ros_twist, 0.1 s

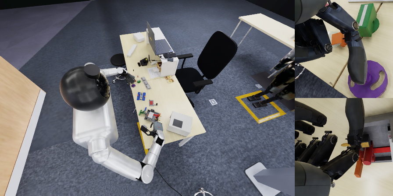R 322 -159 71, -31 13 -94, 40 92 0, 38, tips 22 90 51, 6 152 132, -22 87 78, -43 102 82, -63 120 75. L 298 426 73, -25 -33 -91, -94 -14 31, 29, tips 20 -59 62, 15 -136 137, -18 -101 59, -38 -117 63, -56 -130 67. Camera 177 -462 1081, 19 52 -83, 94 -34 0

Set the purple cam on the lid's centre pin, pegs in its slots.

right_twist: {linear: {x: 0.000, y: 0.000, z: 0.000}, angular: {x: 0.00, y: 0.00, z: 0.00}}
right_gripper: {position: 0.040}
right_thumb: {thumb_x: 0.000, thumb_y: 0.000, thumb_z: 0.000}
right_index: {index_x: 0.000, index_y: 0.000, index_z: 0.000}
right_middle: {middle_x: 0.000, middle_y: 0.000, middle_z: 0.000}
right_ring: {ring_x: 0.000, ring_y: 0.000, ring_z: 0.000}
right_little: {little_x: 0.000, little_y: 0.000, little_z: 0.000}
left_twist: {linear: {x: 0.049, y: -0.034, z: -0.020}, angular: {x: 0.17, y: -0.37, z: -0.23}}
left_gripper: {position: 0.037}
left_thumb: {thumb_x: 0.000, thumb_y: 0.000, thumb_z: 0.000}
left_index: {index_x: 0.000, index_y: 0.000, index_z: 0.000}
left_middle: {middle_x: 0.000, middle_y: 0.000, middle_z: 0.000}
left_ring: {ring_x: 0.000, ring_y: 0.000, ring_z: 0.000}
left_little: {little_x: 0.000, little_y: 0.000, little_z: 0.000}
